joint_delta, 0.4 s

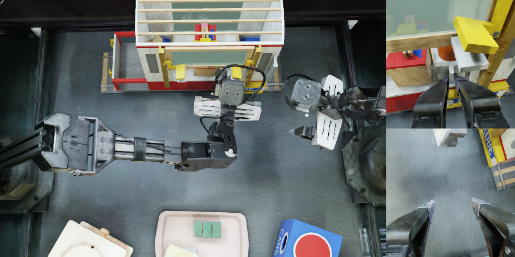R joints -24 -37 51 6 44 -11, 88 -220 163, 13 49 -86, 96 -27 0, 47. L joints 0 43 -19 -105 -77 68, 205 -74 128, 94 -13 -33, -13 -99 2, 6. Camera -147 20 976, 26 -1 -96, -2 -100 0

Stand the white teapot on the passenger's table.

R500500500500500500501 L516505502506515502494
